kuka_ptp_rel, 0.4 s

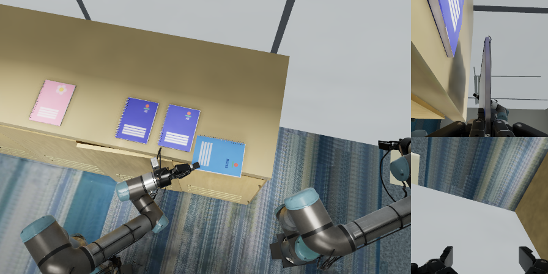R joints 15 -97 91 -92 -63 -70, 369 -861 405, 48 0 -88, 4 100 2, 87. L joints 31 -83 119 -216 -109 90, 362 -34 452, 21 -98 0, 0 0 100, 9. Camera 6 -21 1753, 34 -5 -94, -14 -99 0

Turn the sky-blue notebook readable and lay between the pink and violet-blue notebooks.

R: GRIP(87.6)
L: PTP_REL {A1 0.07, A2 -1.82, A3 -2.05, A4 3.88, A5 -0.07, A6 0.00}
L: GRIP(0.0)
